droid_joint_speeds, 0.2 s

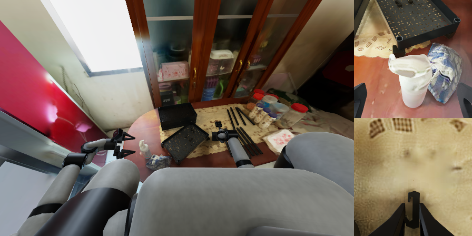R joints 11 14 1 -102 9 56 -2, 516 -239 14, 53 2 -85, 2 -100 -1, 14. L joints 43 55 42 -114 29 -7 -85, 351 317 173, 26 -83 -50, -95 -30 0, 89. Torso joints 679. Base. Camera 65 60 691, 70 1 -72, 1 -100 0

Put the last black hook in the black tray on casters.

[0.00, 0.00, 0.00, 0.01, 0.00, 0.00, 0.00, 0.90, 0.00, 0.00, 0.00, 0.00, 0.00, 0.00, 0.00, 0.01, 0.000, 0.000, 0.000, 0.00]
